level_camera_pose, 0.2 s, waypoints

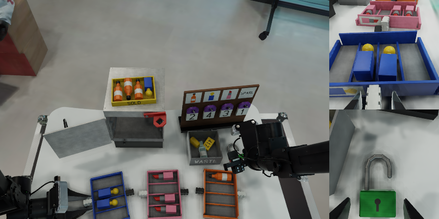R 235 742 354, -15 87 47, 95 0 31, 54. L -204 769 223, 92 32 23, 24 1 -97, 30. Camera 780, 1 82 58, 100 -1 0
R559686338485587547595500531054 L449692306592532523524501403030

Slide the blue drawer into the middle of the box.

R559685339485587547595500531054 L449692306592531524524501403030
